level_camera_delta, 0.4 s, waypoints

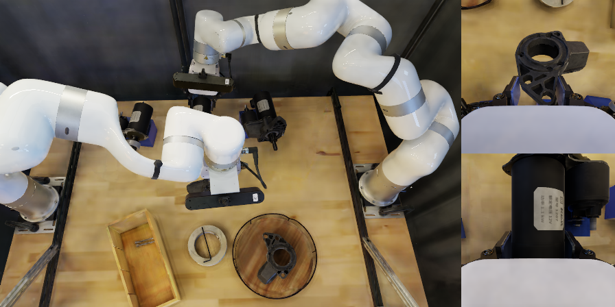R -111 901 611, -14 92 -37, -99 -14 4, 63. L -46 809 325, -9 99 13, -99 -8 -11, 52. Camera 998, -1 90 43, 100 1 0

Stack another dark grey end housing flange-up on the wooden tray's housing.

R501500503501501500459 L561492436451476477459
